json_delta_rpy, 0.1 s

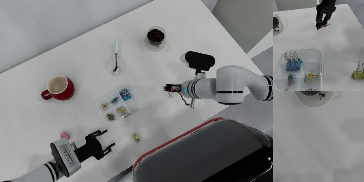R 265 -208 58, 39 3 -92, -58 -77 -28, 31. L 240 94 63, 5 -79 -61, -99 4 -13, 46. Camera 124 46 806, 27 -18 -95, -55 -83 0

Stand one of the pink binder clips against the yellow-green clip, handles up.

{"right": {"position": {"x": -4.8, "y": 9.0, "z": -0.7}, "rotation": {"roll": 2.8, "pitch": 2.2, "yaw": -2.4}, "grip": 0.01}, "left": {"position": {"x": 7.1, "y": 8.6, "z": -0.5}, "rotation": {"roll": 1.7, "pitch": -1.0, "yaw": -0.2}, "grip": 0.75}}
